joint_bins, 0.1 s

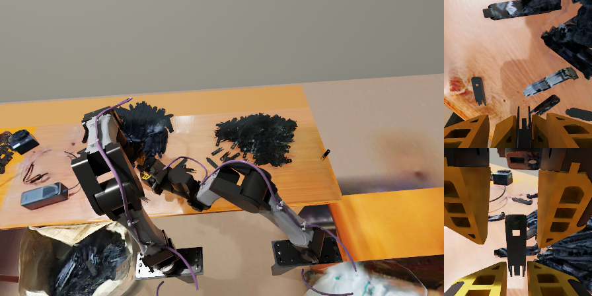R joints 61 136 69 63 0 0, 289 306 76, 48 87 -8, 88 -48 1, 11. L joints 22 107 85 -74 2 -37, 300 334 96, -9 -7 -99, 86 -51 -4, 39. Camera -117 47 826, 54 -3 -84, -7 -100 -2

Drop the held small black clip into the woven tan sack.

128 128 128 128 128 128 0 128 127 126 129 128 127 110
